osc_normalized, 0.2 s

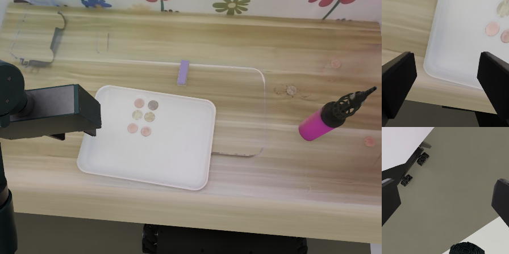R 341 -492 410, 2 1 -100, 67 -74 1, 80. L 437 359 119, 1 0 -100, 16 -99 0, 54. Camera 333 121 585, 25 3 -97, 3 -100 -2

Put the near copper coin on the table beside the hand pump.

[0.000, 0.000, 0.000, 0.000, 0.000, 0.000, -1.00, 0.010, -0.186, -0.151, -0.004, -0.012, 0.306, -0.01]
